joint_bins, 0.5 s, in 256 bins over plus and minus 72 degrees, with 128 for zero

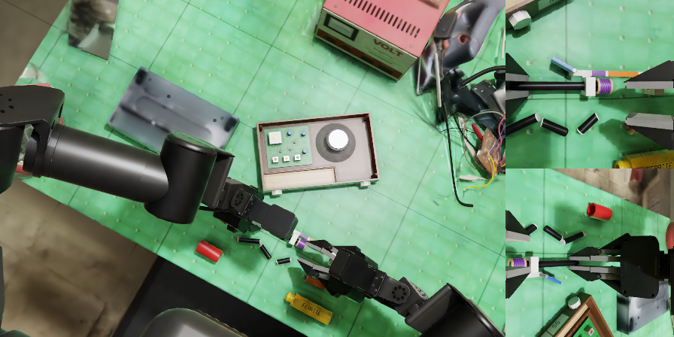R joints -28 -53 81 -102 -20 6 27, 254 -59 61, -1 75 -66, 100 2 0, 26. L joints -41 42 -91 -110 21 48 -20, 267 61 19, 0 -38 -92, -100 -1 1, 10. Camera 202 35 1059, 14 8 -99, 48 -88 0

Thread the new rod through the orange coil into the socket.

130 120 133 128 136 122 130 73 128 128 128 128 128 128 128 0
